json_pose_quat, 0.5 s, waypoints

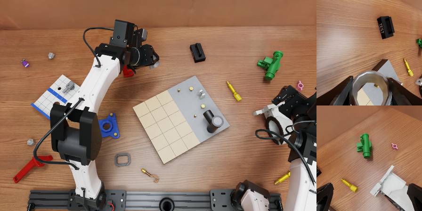R 286 -384 260, 74 -33 -58, -54 -82 -21, 94. L 482 54 171, 38 -56 -74, -12 -82 56, 41. Camera 25 33 888, 36 0 -93, 0 -100 0
{"right": {"position": [0.286, -0.384, 0.260], "rotation": [0.036, 0.837, -0.302, 0.455], "gripper": 0.094}, "left": {"position": [0.482, 0.054, 0.171], "rotation": [0.301, 0.932, 0.004, 0.204], "gripper": 0.041}}

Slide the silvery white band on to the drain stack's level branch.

{"right": {"rotation": [0.036, 0.837, -0.302, 0.456]}, "left": {"position": [0.362, -0.104, 0.114], "rotation": [0.447, 0.892, 0.037, 0.048], "gripper": 0.000}}
